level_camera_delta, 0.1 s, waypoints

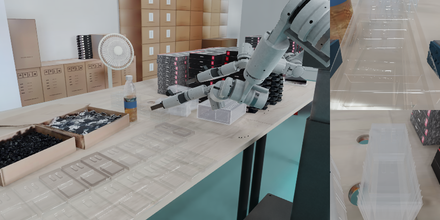R 160 312 1480, -64 39 66, 72 0 69, 94. L -35 403 1314, -76 41 50, 55 0 83, 71. Camera 478, 0 31 95, 100 0 0

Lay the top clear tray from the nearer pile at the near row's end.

R500499501500501499499 L502486503500502501495
